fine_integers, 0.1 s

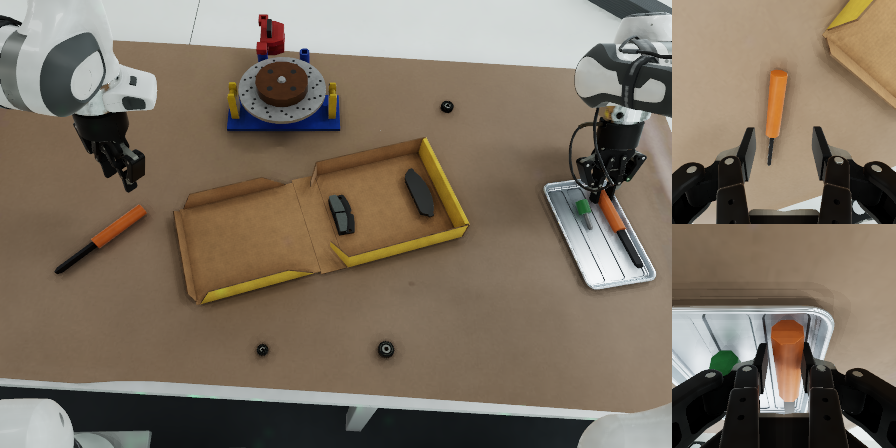R 547 -547 19, -49 -10 -87, 21 -98 0, 29. L 454 377 127, -18 8 -98, -56 -83 3, 50. Camera -9 7 837, 49 -1 -87, 4 -100 4
54651,-54736,1904,29677,3193,-7946,2917,45406,37674,12656,-29639,9040,3021,4958

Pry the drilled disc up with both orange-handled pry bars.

54842,-55034,1807,29632,3236,-7930,2989,44163,39003,10919,-28724,10545,2855,5021
